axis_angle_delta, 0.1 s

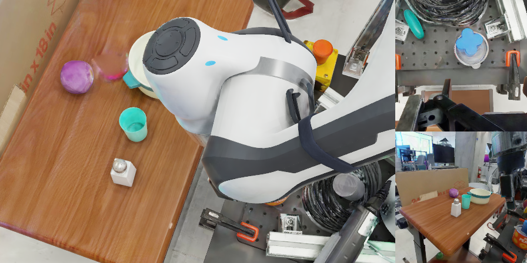R 309 70 107, -34 -3 -94, -4 100 -2, 88. Camera 304 309 870, 13 -32 -94, -93 -37 0

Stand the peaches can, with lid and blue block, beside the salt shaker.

position: -2.9 -1.3 -0.9; rotation: 0.18 -0.97 -0.19 5.9; gripper: 8.7
